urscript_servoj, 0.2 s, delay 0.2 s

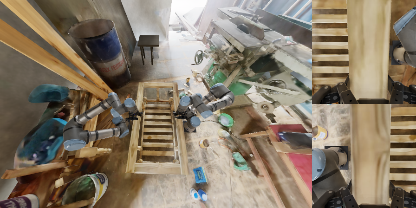R joints 27 -46 -118 -105 93 -64, 19 -242 495, -5 -3 -100, -1 100 -3, 70. L joints -147 -51 -118 -100 90 -238, 10 202 492, 1 -1 -100, -1 100 -1, 73. Camera -329 -19 1390, 49 2 -87, 3 -100 -1
servoj([0.4782, -0.8111, -2.0678, -1.8376, 1.6307, -1.1113]) # right
rq_move(51) # right
servoj([-2.5619, -0.8934, -2.0580, -1.7483, 1.5768, -4.1453]) # left
rq_move(44) # left

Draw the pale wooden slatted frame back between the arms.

servoj([0.4872, -0.8001, -2.0868, -1.8139, 1.6230, -1.1023]) # right
rq_move(99) # right
servoj([-2.5627, -0.8896, -2.0652, -1.7257, 1.5727, -4.1466]) # left
rq_move(89) # left
